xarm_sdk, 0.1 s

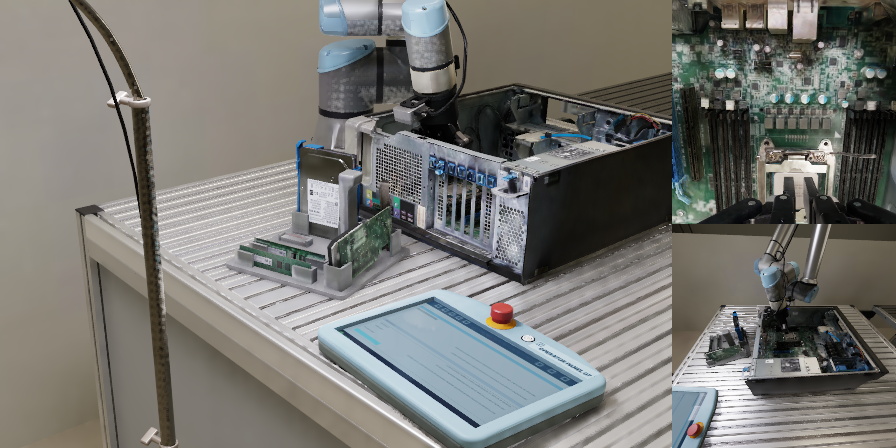R 332 -39 65, 0 24 -97, -100 -1 0, 11. Camera 1391 -1158 567, -72 59 -37, 63 78 0
arm.set_servo_cartesian([332.5, -39.1, 65.2, 179.9, 14.1, -89.5])
arm.set_gripper_position(105)

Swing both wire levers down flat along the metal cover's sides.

arm.set_servo_cartesian([334.6, -109.5, 100.0, 179.9, 0.1, -89.5])
arm.set_gripper_position(97)
